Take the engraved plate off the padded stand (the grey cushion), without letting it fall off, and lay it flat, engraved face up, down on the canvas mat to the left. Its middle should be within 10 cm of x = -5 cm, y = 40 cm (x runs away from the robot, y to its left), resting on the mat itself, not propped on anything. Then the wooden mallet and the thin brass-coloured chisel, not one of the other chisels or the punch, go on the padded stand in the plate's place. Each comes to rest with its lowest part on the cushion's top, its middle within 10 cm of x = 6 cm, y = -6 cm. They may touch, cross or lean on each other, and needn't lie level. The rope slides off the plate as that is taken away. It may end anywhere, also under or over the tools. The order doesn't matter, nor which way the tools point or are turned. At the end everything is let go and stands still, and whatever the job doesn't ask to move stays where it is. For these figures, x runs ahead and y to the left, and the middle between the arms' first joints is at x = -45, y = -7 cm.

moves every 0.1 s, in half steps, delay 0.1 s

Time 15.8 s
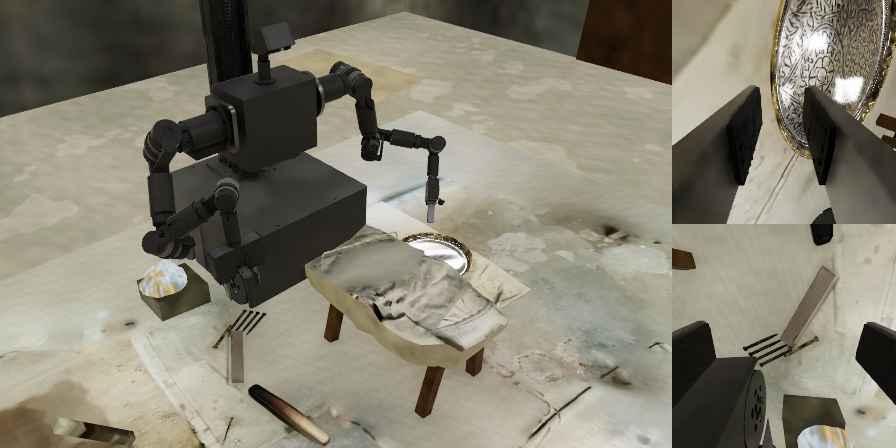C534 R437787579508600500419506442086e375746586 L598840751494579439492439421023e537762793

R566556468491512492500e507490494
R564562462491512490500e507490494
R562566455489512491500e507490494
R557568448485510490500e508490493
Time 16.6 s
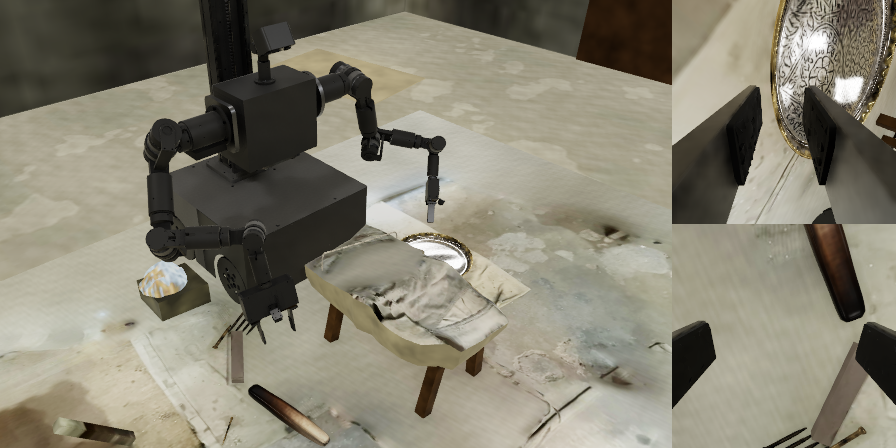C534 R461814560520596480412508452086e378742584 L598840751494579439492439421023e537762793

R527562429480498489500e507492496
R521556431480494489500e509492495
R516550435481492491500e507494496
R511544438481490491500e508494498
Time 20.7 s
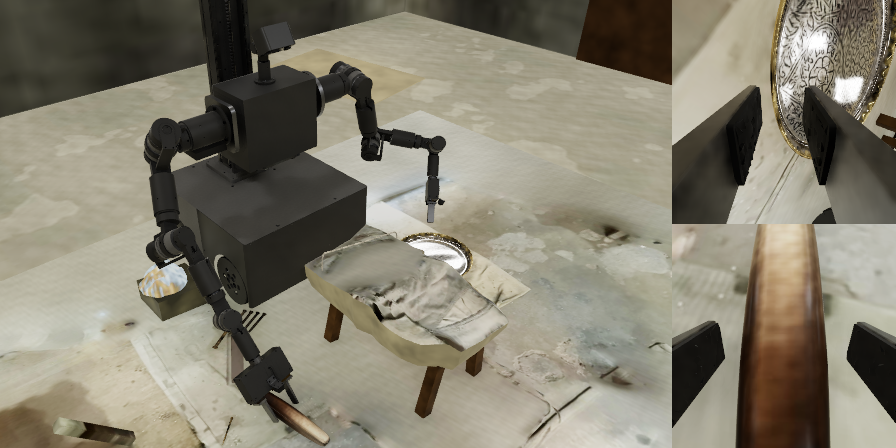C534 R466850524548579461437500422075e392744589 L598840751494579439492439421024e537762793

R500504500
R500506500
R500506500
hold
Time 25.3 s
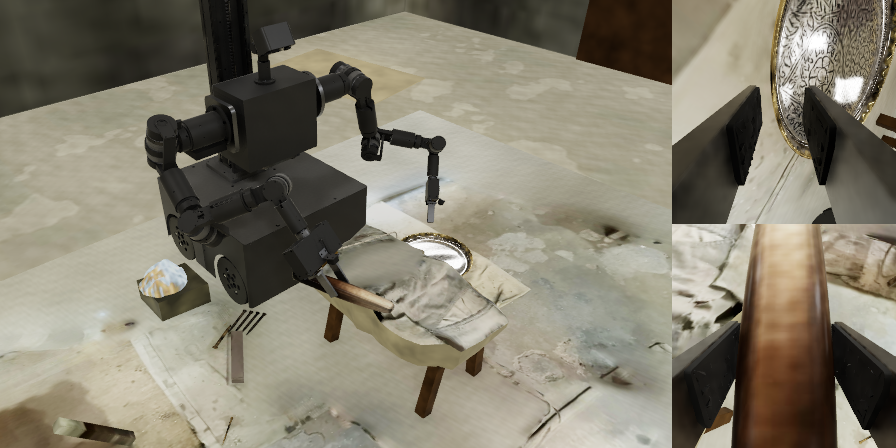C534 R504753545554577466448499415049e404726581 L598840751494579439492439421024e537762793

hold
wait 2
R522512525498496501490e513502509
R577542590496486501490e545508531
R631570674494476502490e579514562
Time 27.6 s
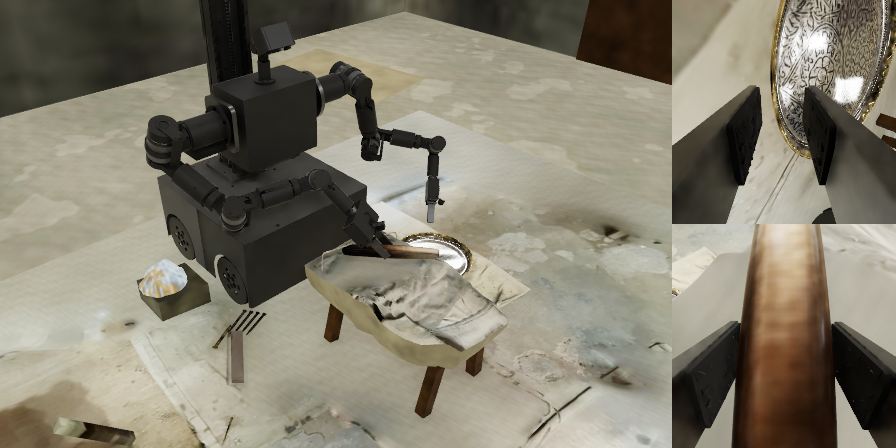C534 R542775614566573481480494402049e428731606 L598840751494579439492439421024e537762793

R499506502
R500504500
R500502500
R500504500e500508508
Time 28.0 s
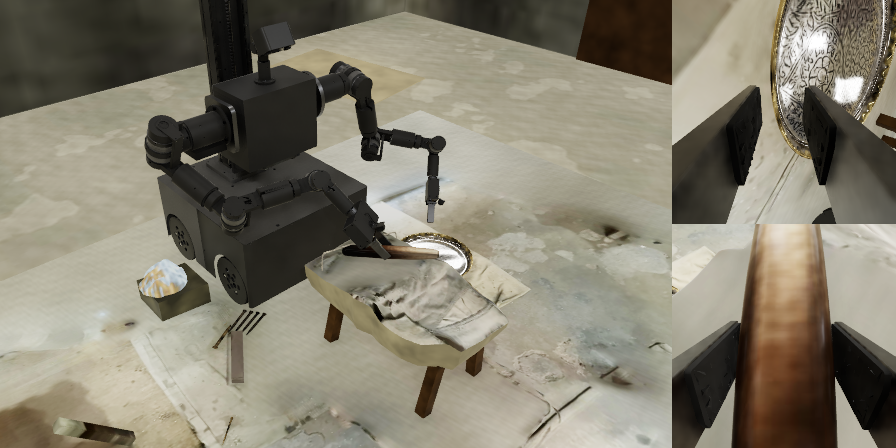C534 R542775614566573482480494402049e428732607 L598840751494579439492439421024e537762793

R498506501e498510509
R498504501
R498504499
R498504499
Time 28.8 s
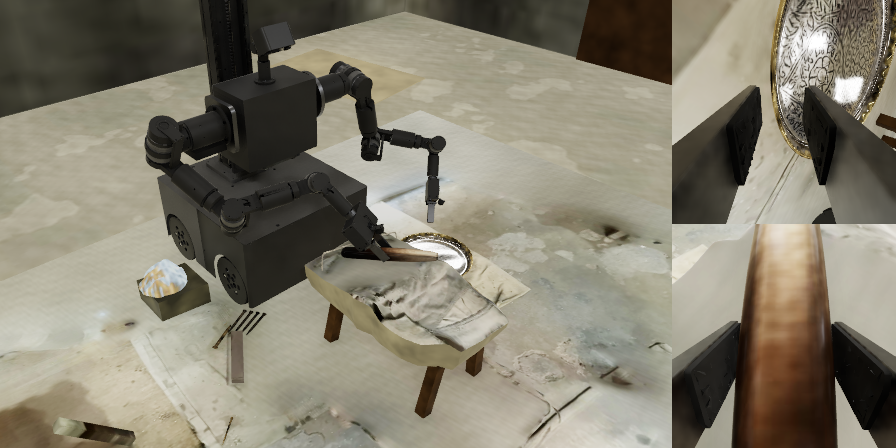C534 R541777614566573481479494402049e427733607 L598840751494579439492439421024e537762793

hold
hold
hold
R500500500498500501530
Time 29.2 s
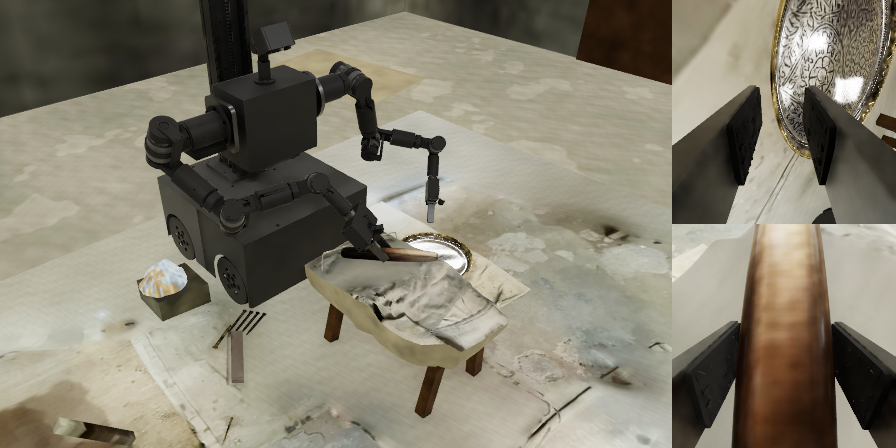C534 R541777614566573481479494402049e427733607 L598840751494579439492439421024e537762793

R500502500500500500530
R500500500500500500519
hold
hold
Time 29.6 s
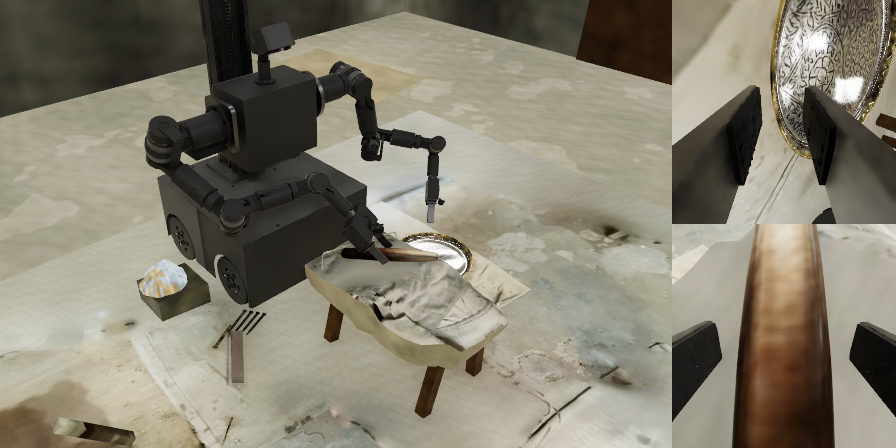C534 R541777614566572481479493402078e427733607 L598840751494579439492439421024e537762793

hold
R496490501
R494478502
R494472502
R494472500
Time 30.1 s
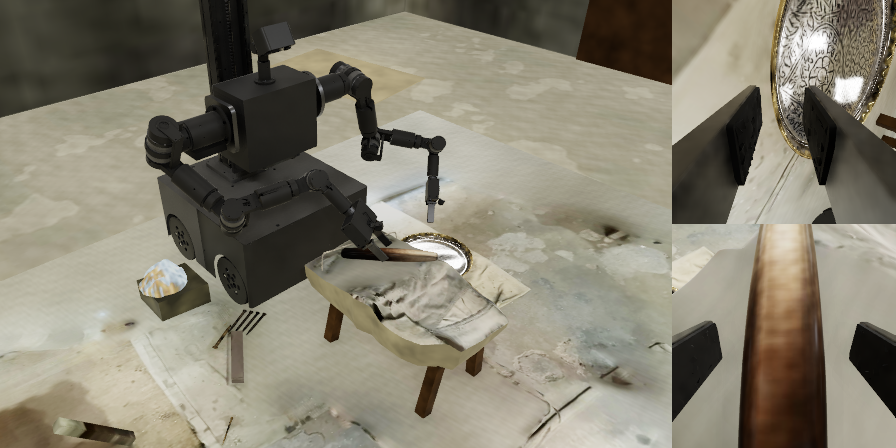C534 R541774614566572481479493402078e427733607 L598840751494579439492439421024e537762793

R494472500
R494472502
R494474502
R498486501
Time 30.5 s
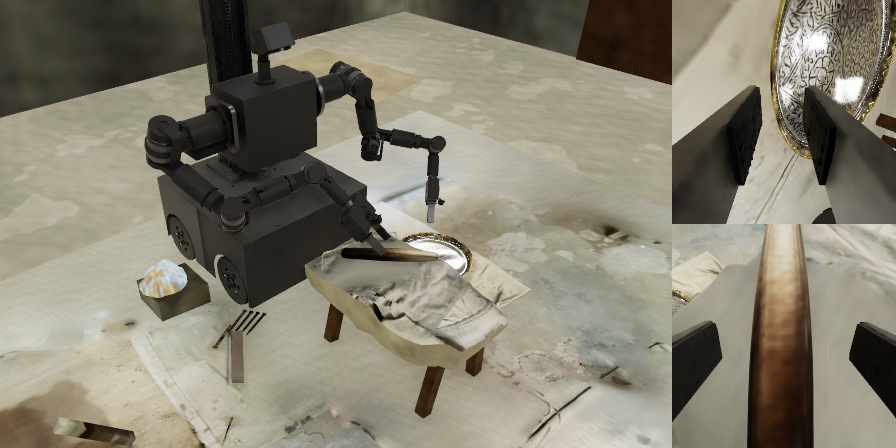C534 R539768614566572481479493402078e427731605 L598840751494579439492439421024e537762793

hold
hold
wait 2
R490500480501504502500e495498489
R465502431503514503500e475498464
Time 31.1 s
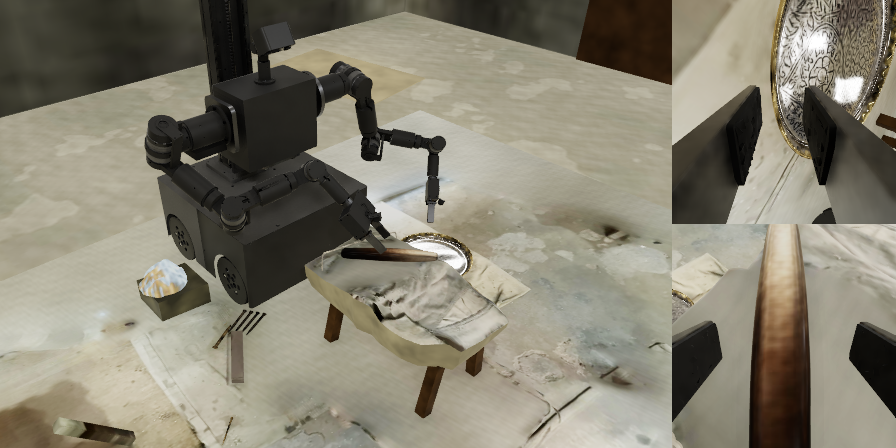C534 R539767613566572480479493403078e425730602 L598840751494579439492439421024e537762793

R431502372507528504500e449496432
R396496331508538506500e424490412
R371486317508542506500e406484409
R359478325507542504500e398478416
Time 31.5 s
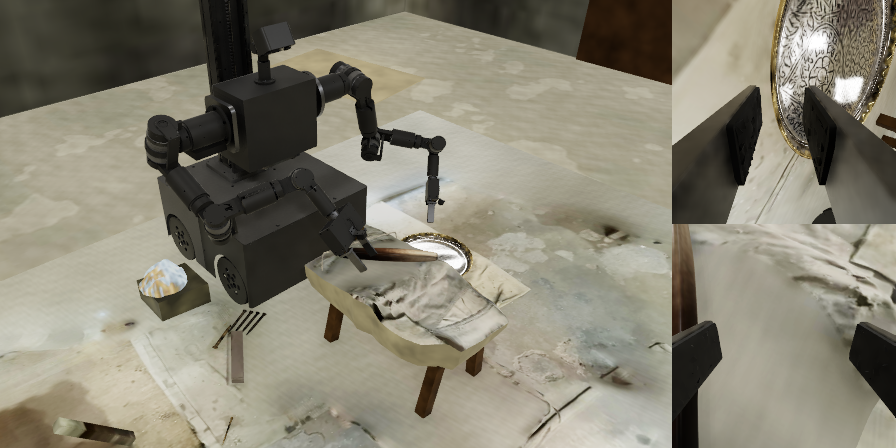C534 R518766581557576469455498411078e413728589 L598840751494579439492439421024e537762793

R362474349505540503500e398476430
R383474387502532501500e414478450
R426482434500518500500e446486472
R472494475500506500500e478496490
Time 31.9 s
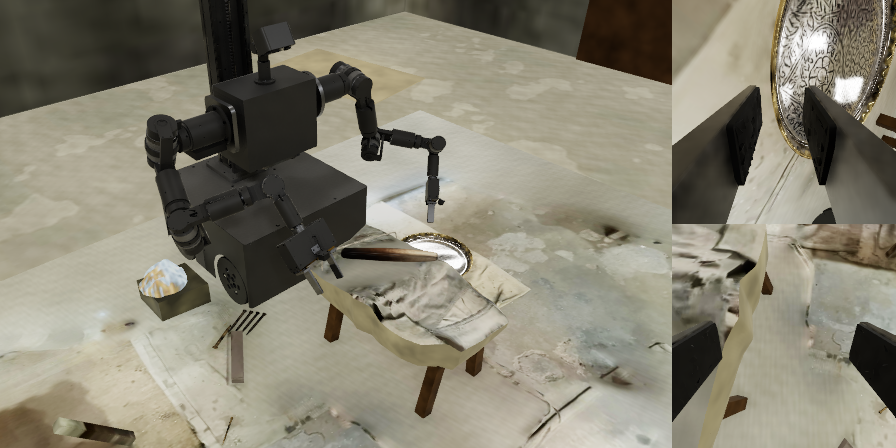C534 R496761558548578460437499423078e397724577 L598840751494579439492439421024e537762793

R494500495
hold
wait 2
R498516494502504501500e500502500
R492558481507510504500e494508502
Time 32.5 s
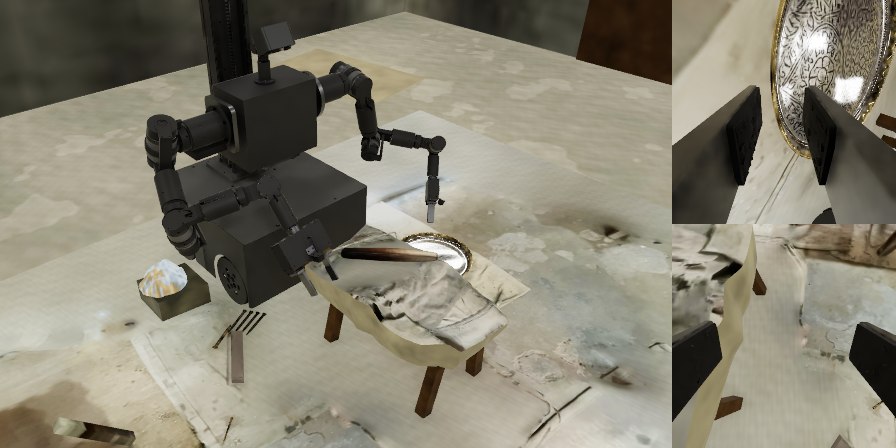C534 R494762555547578459435500424078e394724576 L598840751494579439492439421024e537762793

R478612461514520506500e487516504
R456662442519530509500e481522506
R428694425519538509500e477528507
R397708412517544509500e474532510
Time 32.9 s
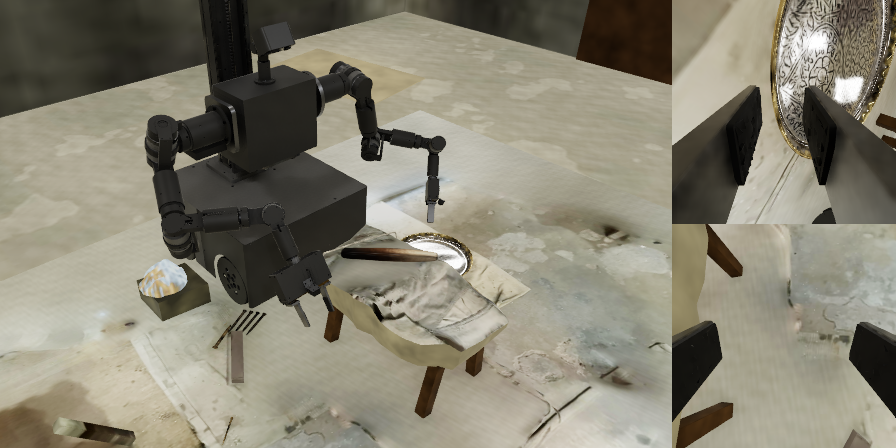C534 R486793544535585461420505440078e391728578 L598840751494579439492439421024e537762793

R362708401513548509500e472532510
R336690396506548507500e470532511
R321660396498542507500e470530513
R324624404493536506500e472528512
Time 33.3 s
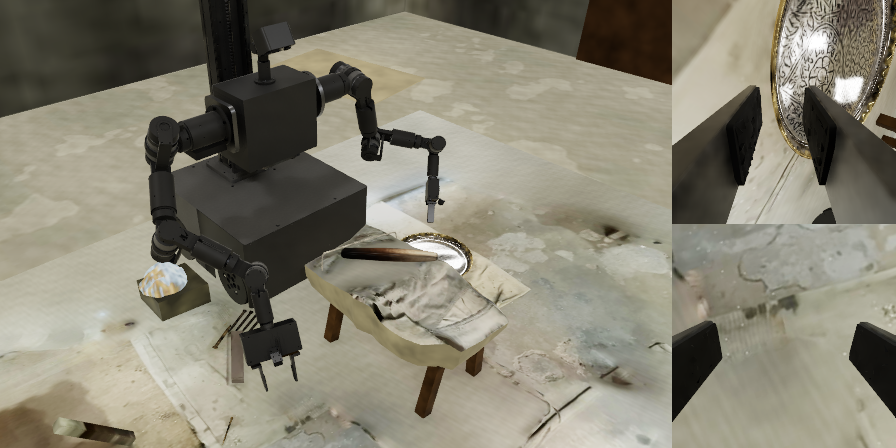C534 R458830525519589458406504467078e386734579 L598840751494579439492439421024e537762793

R345588419493528504500e476524511
R380554440492520502500e482518510
R429526465494512502500e489510505
R473508487e496504501
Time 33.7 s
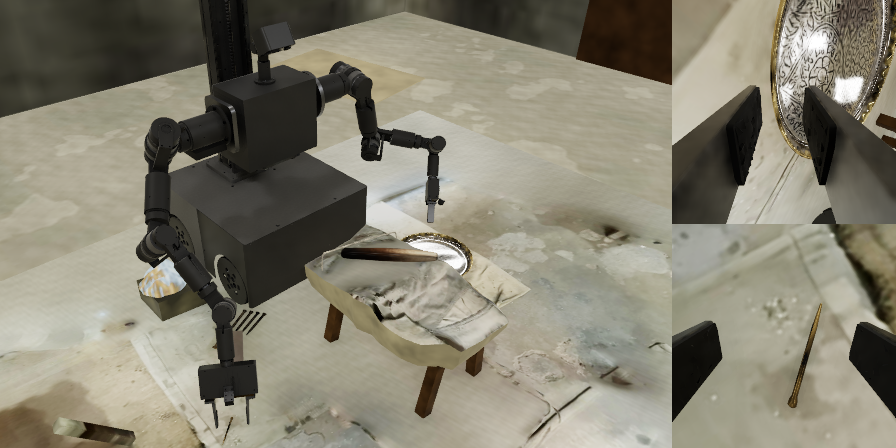C534 R428847509507587451401500486078e381738582 L598840751494579439492439421024e537762793

R495502497
hold
hold
hold
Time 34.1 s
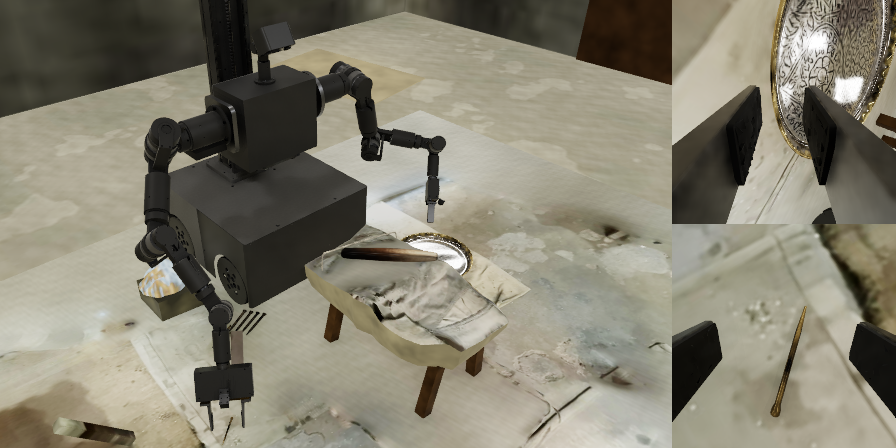C534 R426847508506587450401500487078e381739582 L598840751494579439492439421024e537762793

hold
R500506500500500500460
R499510498500500500460
R500512500500500500470
R500510500500500500483
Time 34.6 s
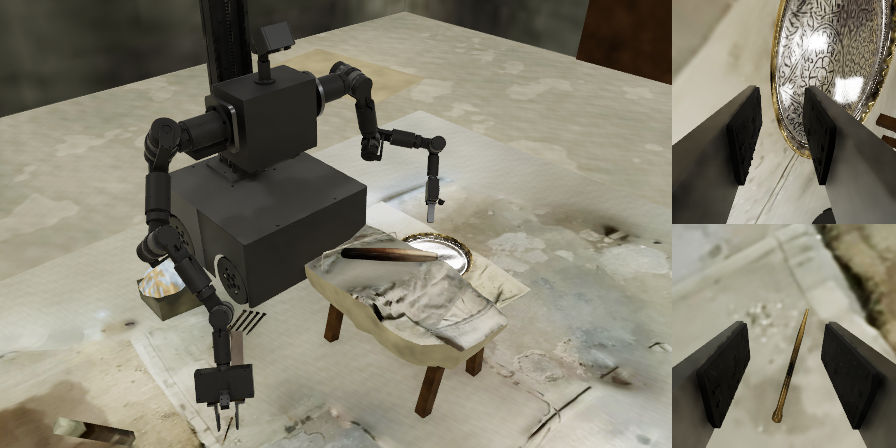C534 R427848508506586450401500488033e383740583 L598840751494579439492439421024e537762793

R500510500500500500493
R499508498
R500508500
R500508500
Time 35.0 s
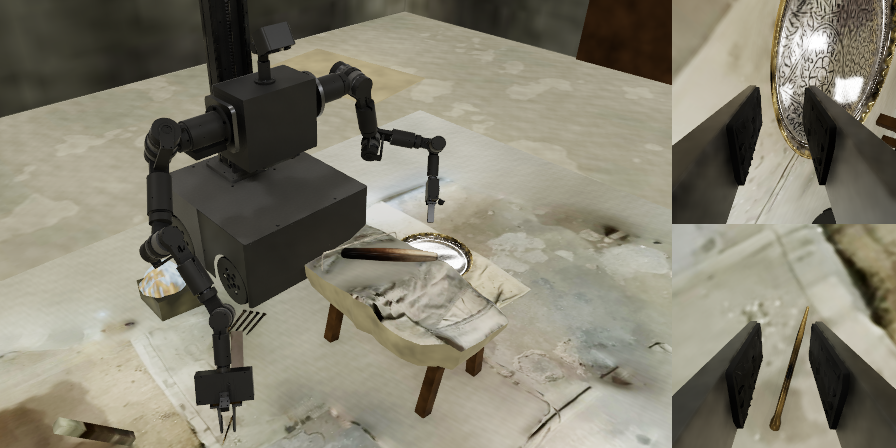C534 R426850508506586450401500488027e384741584 L598840751494579439492439421024e537762793

R498506501
R500506500
R500504500
R501504504
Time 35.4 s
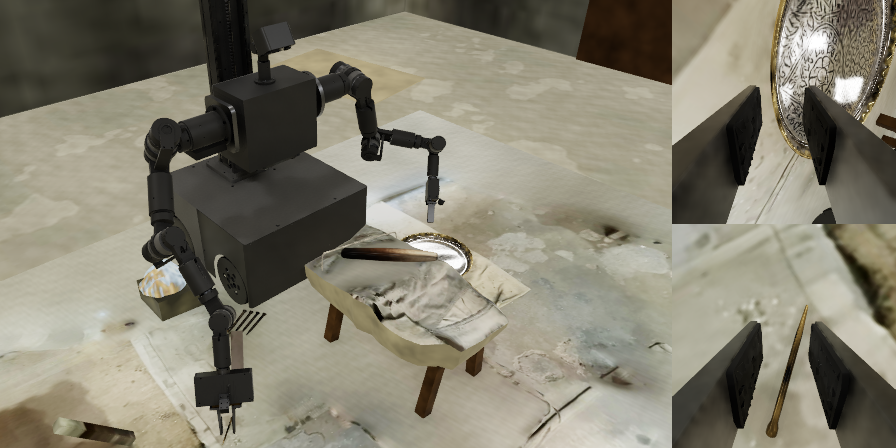C534 R426851507506586450401500488027e386742585 L598840751494579439492439421024e537762793

R499502502
R499502502
R499504504
R499504504
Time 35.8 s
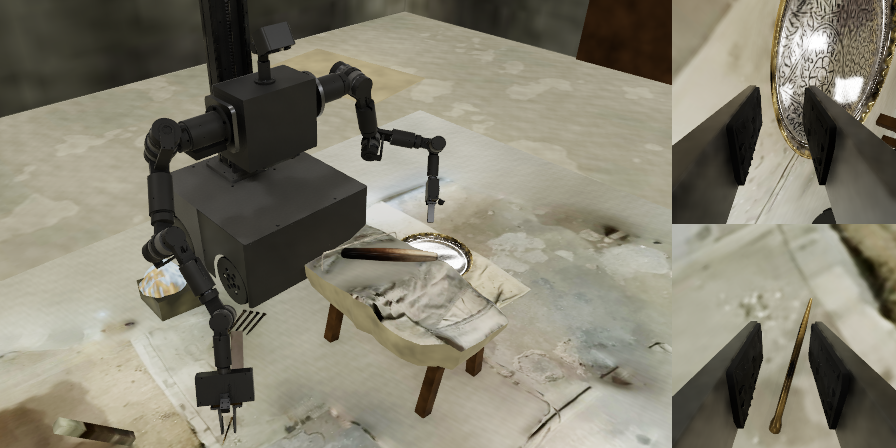C534 R426852509506587450401500488027e386742585 L598840751494579439492439421024e537762793

R499502504
R499502502
R499504502
R499504504
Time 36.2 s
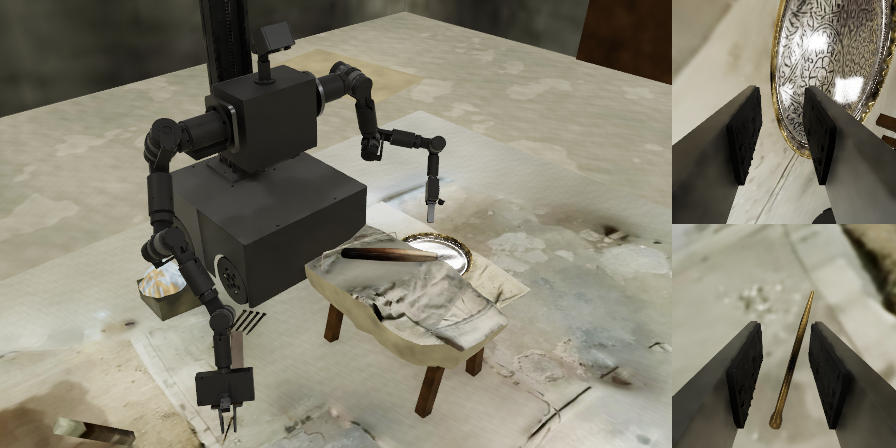C534 R426853509506587450401500487027e385742585 L598840751494579439492439421024e537762793

R499502504
hold
hold
hold
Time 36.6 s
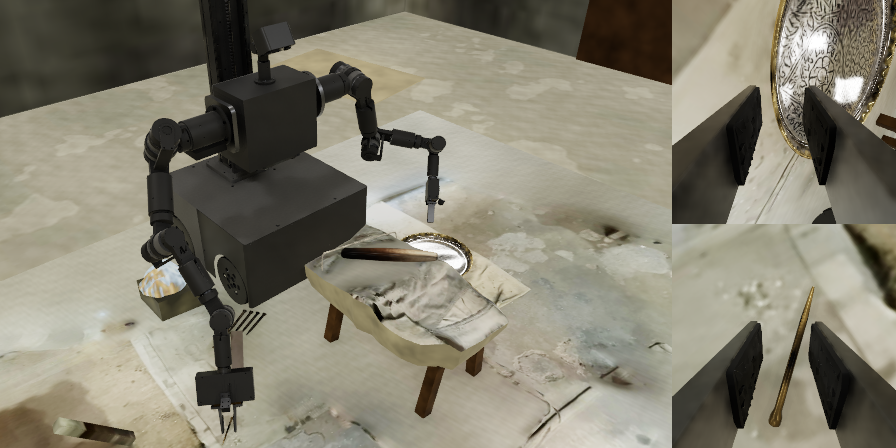C534 R426853510507587450401500487027e385743585 L598840751494579439492439421024e537762793

hold
R500502500
R501504502
R499504504
hold
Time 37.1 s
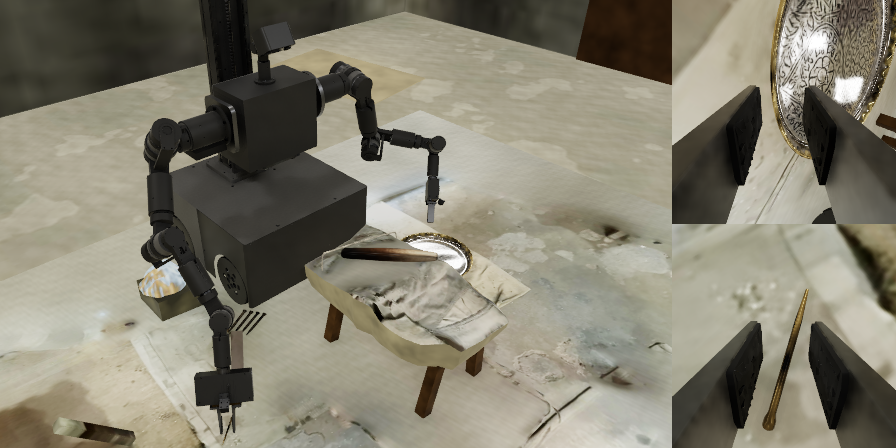C534 R426853510506587450401500488027e385743586 L598840751494579439492439421024e537762793

hold
hold
hold
hold
R500500500500500500473
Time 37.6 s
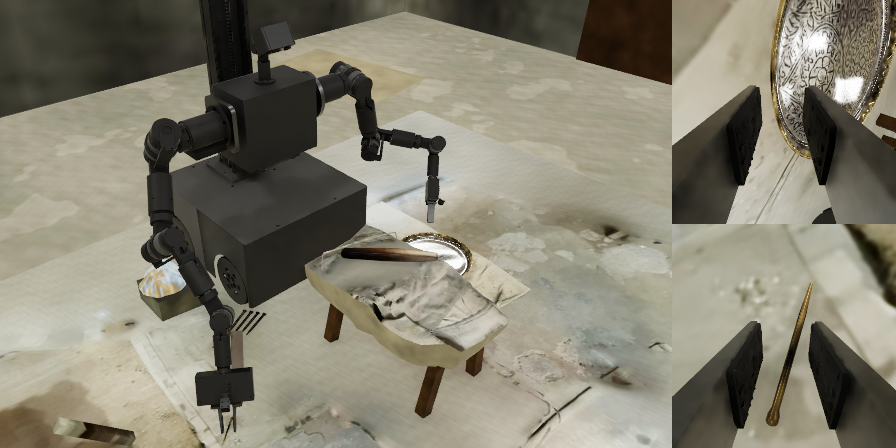C534 R426854510506587450401500487027e385743586 L598840751494579439492439421024e537762793

R500500500500500500473
R497496503502500499494
R499496502500500500494
R498498499500500500494e506504505
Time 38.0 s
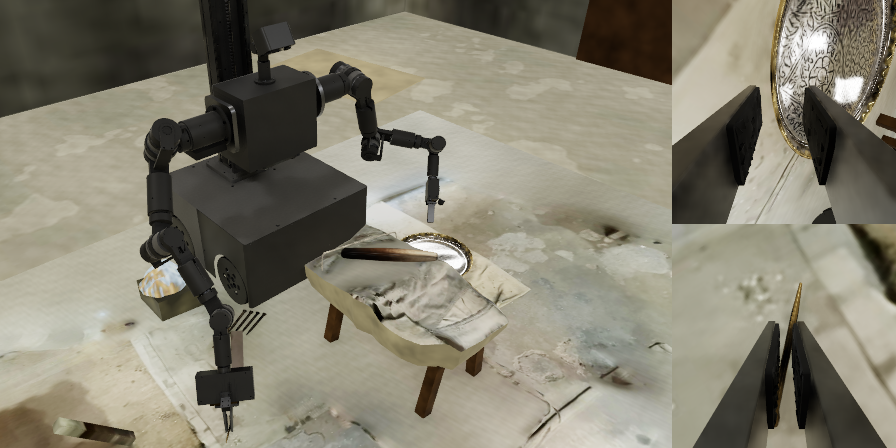C534 R426853511507587451401500487006e384742585 L598840751494579439492439421024e537762793

R501488498
R502478493e487482483
R499474490
R499472488
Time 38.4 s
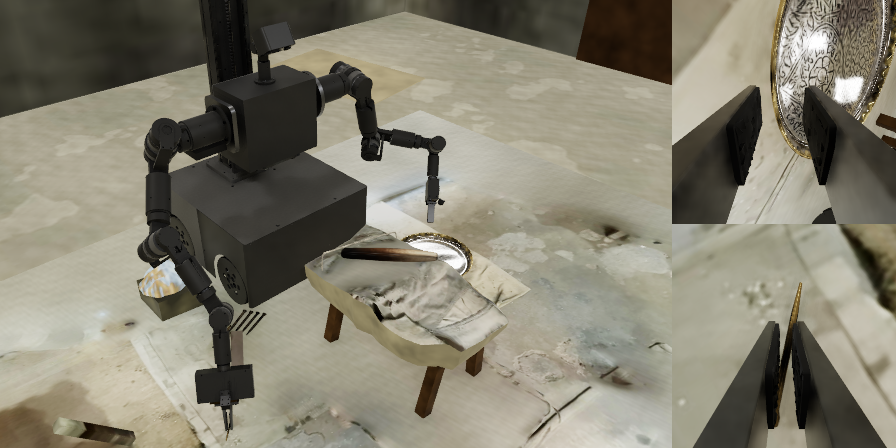C534 R426851510507587451401500486006e382741584 L598840751494579439492439421024e537762793

R500484494
R501496498
hold
hold
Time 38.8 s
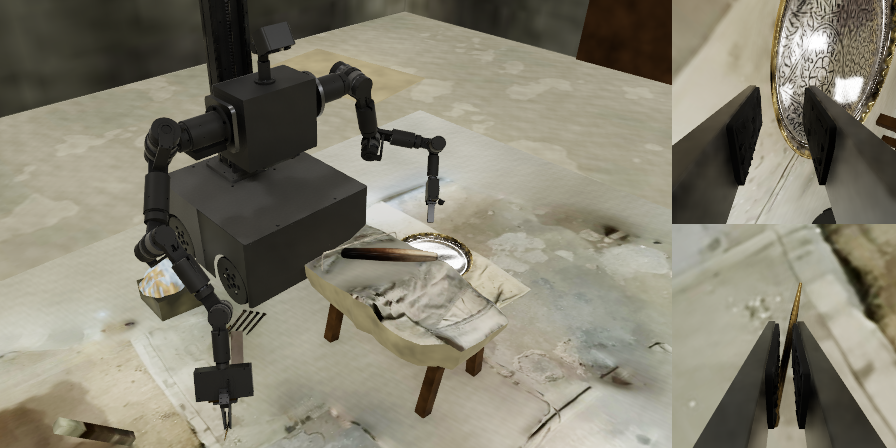C534 R426848509507587451401500487006e381739582 L598840751494579439492439421024e537762793

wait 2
R509496503e500500500
R540484515502494499495e508496498
R579466533504488499495e517490495
R614446548504482499495e525486495
R637424560504476499495e534482494
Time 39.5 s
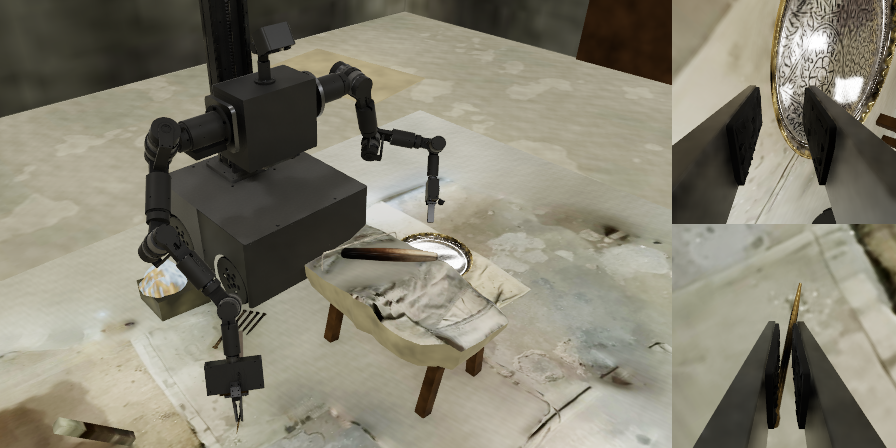C534 R440841516510588454402501479006e384737581 L598840751494579439492439421024e537762793

R653398572504472499495e540478494
R654374577501468498495e542476494
R650354583499464496495e541474496
R635340583497462497495e543472496
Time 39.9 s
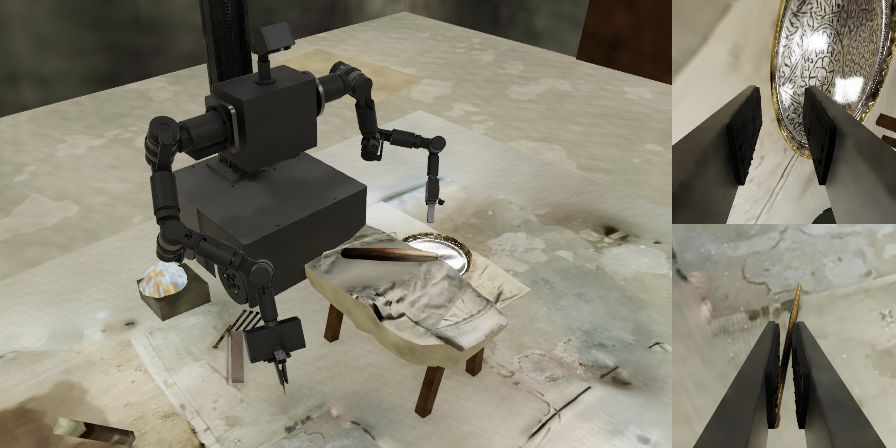C534 R469820530520589458409502459006e391733580 L598840751494579439492439421024e537762793

R614334581493464498495e541472498
R591338573491466497495e537474499
R567354566490470495495e531476499
R547376553491476497495e525480501
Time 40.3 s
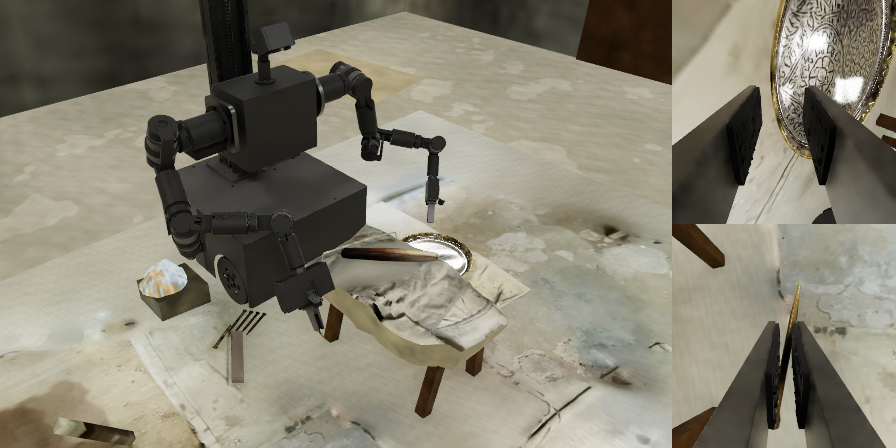C534 R491786547533586461423501436006e399727580 L598840751494579439492439421024e537762793

R530406537491482498495e521484502
R515444523495490497495e511492501
R505480509e502498499
R501496502
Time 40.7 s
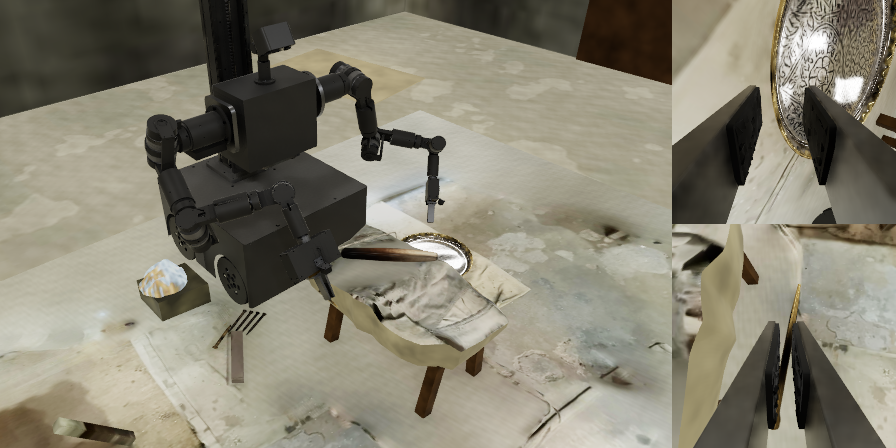C534 R497768554539583461430499428006e402724580 L598840751494579439492439421024e537762793

hold
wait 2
R518506518498494501495e511504507
R560516563498478501495e540516530
R602526620496462501495e570530559
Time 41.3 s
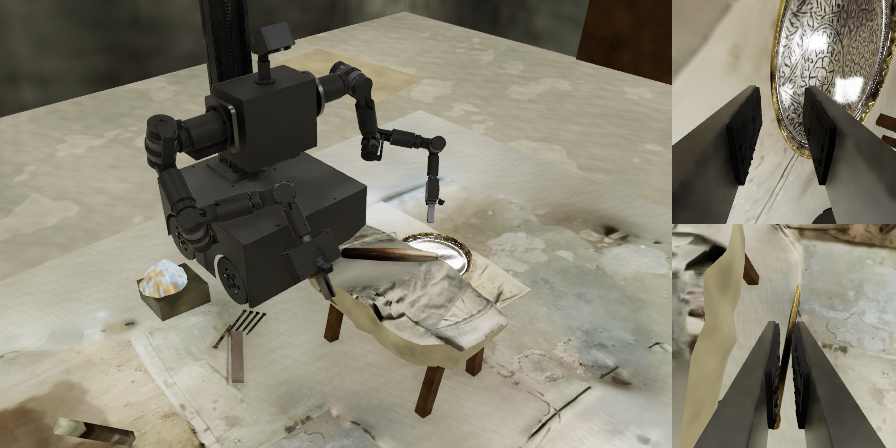C534 R500769556540583461433498426006e405725582 L598840751494579439492439421024e537762793

R626528665496452499495e585534581
R621522683497452497495e582532593
R597512665497458497495e567524585
R560504612498474499495e542512558
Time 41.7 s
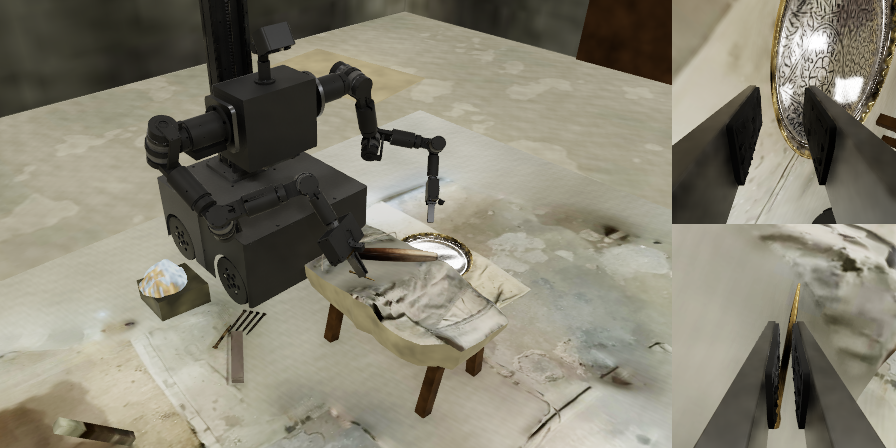C534 R526775594553581476465495406006e420732597 L598840751494579439492439421024e537762793

R522500548499490498495e518504524
R502500508
hold
hold
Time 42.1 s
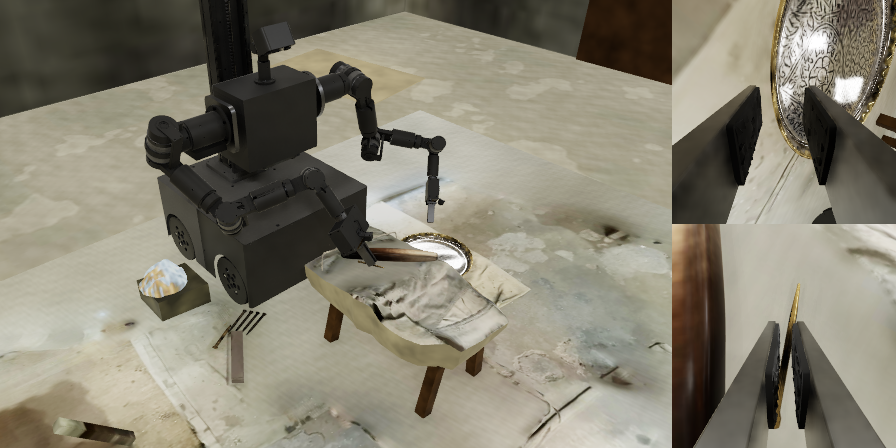C534 R529775600554581477469494405006e424733603 L598840751494579439492439421024e537762793

hold
R501504502
R501506502
R500508500
R500508500
R500506500
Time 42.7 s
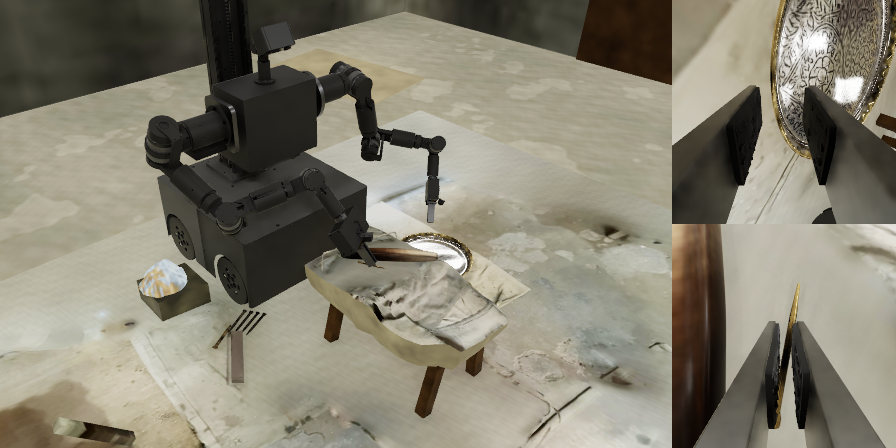C534 R529775600555581478469495405006e424734603 L598840751494579439492439421024e537762793

R500506500
R500506500
R498506501
hold
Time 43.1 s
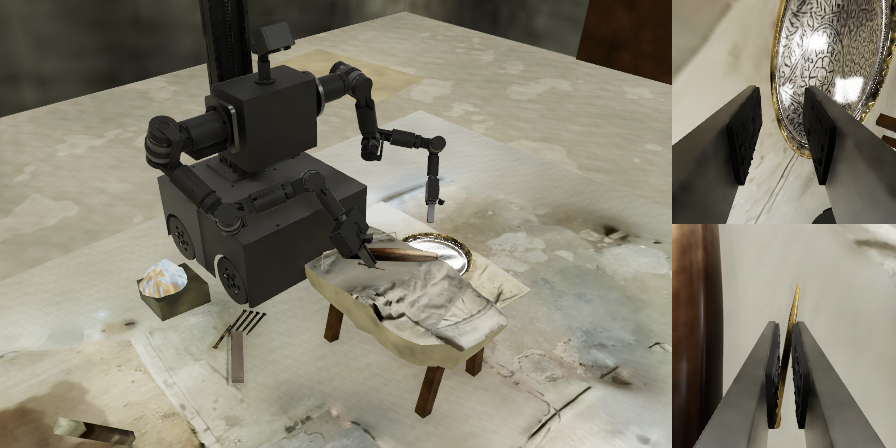C534 R529777600555581478469495405006e423734603 L598840751494579439492439421024e537762793

hold
R498502501
R498504501
R498506499
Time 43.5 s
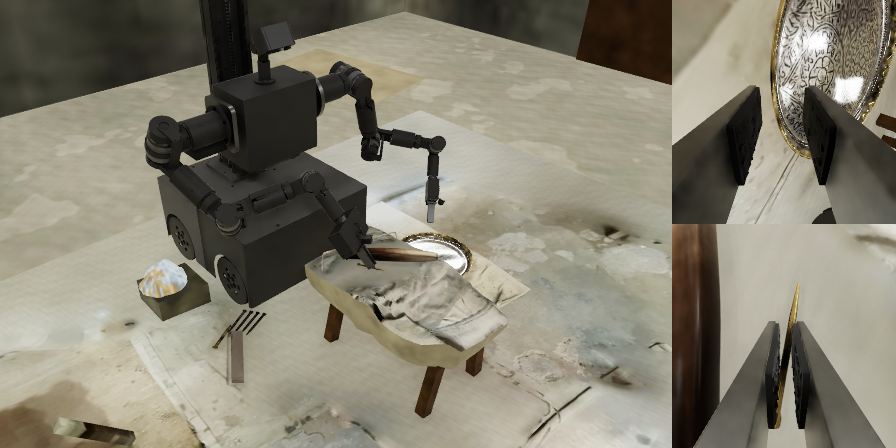C534 R529777600555581478469494405006e423735603 L598840751494579439492439421024e537762793

R498504499
R498504501
R496504501
R496504501
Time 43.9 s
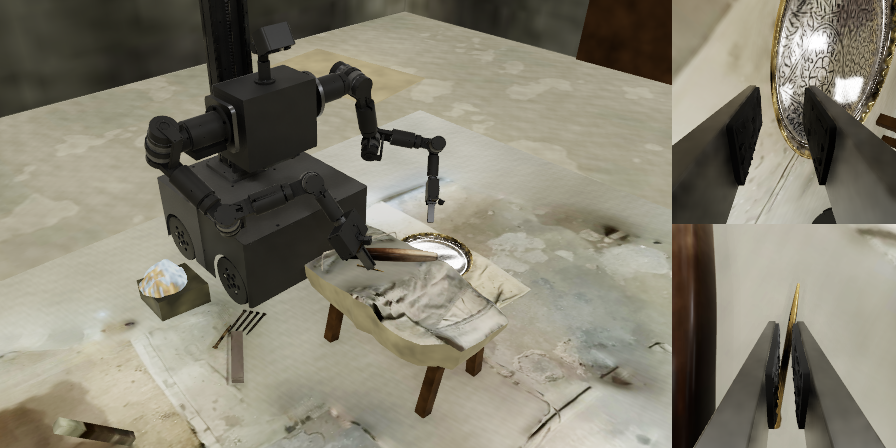C534 R528778600555581478469494405006e423735603 L598840751494579439492439421024e537762793

R498504499
hold
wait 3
R501498502500500500529
R500496500501500502529
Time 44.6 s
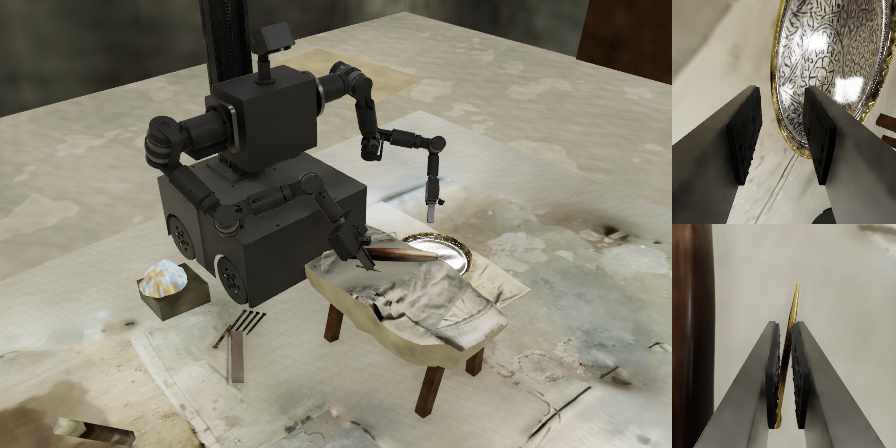C534 R528779600555581478469495405021e422735603 L598840751494579439492439421024e537762793

R496486501500500500513
R492476502
R492474502
R492472500
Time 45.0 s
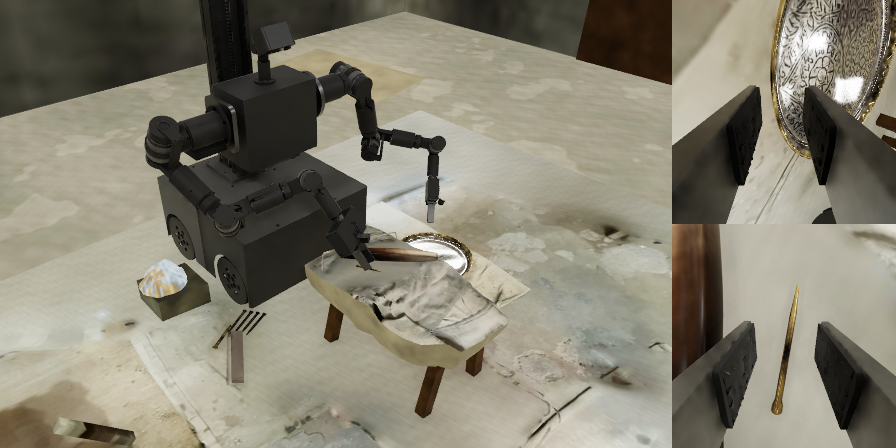C534 R527775600555581477469494405034e422735602 L598840751494579439492439421024e537762793

R490472501
R486476502
R484478503
R484478501
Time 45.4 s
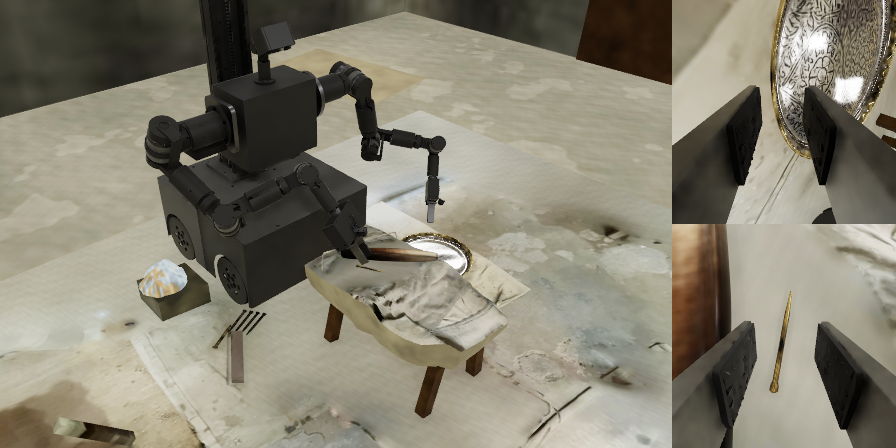C534 R524770600555581477469494405034e422734601 L598840751494579439492439421024e537762793

R482478501
R482478501
R482478501
R482478503e501504504
